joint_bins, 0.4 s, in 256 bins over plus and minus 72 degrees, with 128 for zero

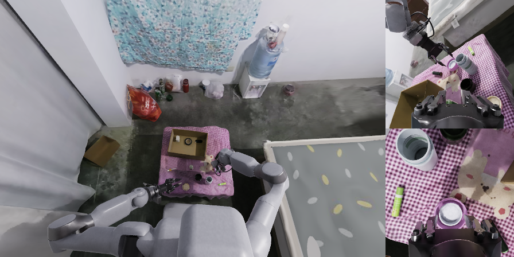R joints 14 59 -93 74 10 -13 -46, 469 -183 39, 0 0 -100, 87 49 0, 52. L joints 64 -16 20 -120 10 -4 3, 317 97 205, 45 -71 -54, -77 0 -64, 28. Camera 78 26 1446, 46 1 -89, 7 -100 2

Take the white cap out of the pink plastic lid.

126 130 128 124 128 129 129 141 128 128 128 128 128 128 128 85
